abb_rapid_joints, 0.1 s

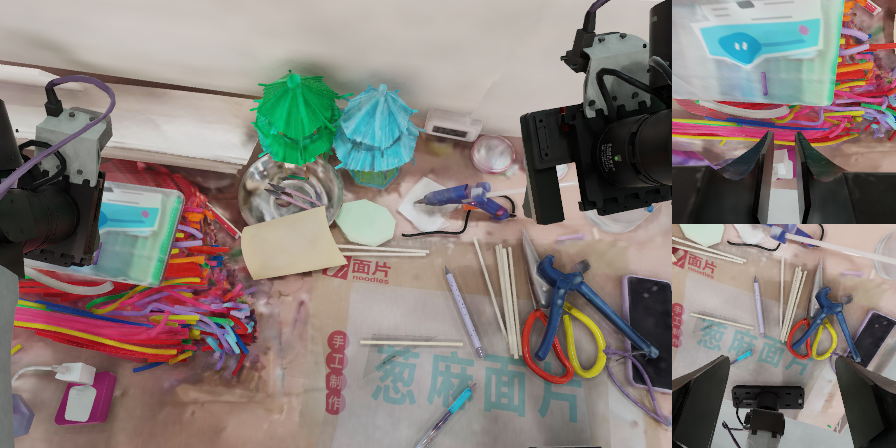R joints -10 87 110 -86 -6 -10, 283 -271 304, 46 2 -89, 1 -100 -2, 87. L joints 4 95 96 -62 7 27, 378 253 224, 50 -8 -86, -38 -91 -13, 17. Camera 86 17 798, 40 -8 -91, -20 -98 0
T_ROB_R: MoveAbsJ [-10.4,86.8,109.8,-86.4,-5.8,-9.7], vmax, fine, tool0;
T_ROB_R: g_MoveTo 87.0;
T_ROB_L: MoveAbsJ [4.2,94.6,96.1,-61.8,6.9,27.0], vmax, fine, tool0;
T_ROB_L: g_MoveTo 17.0;

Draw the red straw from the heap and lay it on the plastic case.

T_ROB_L: MoveAbsJ [0.2,79.0,71.6,-43.6,12.6,28.4], vmax, fine, tool0;
T_ROB_L: g_MoveTo 17.6;
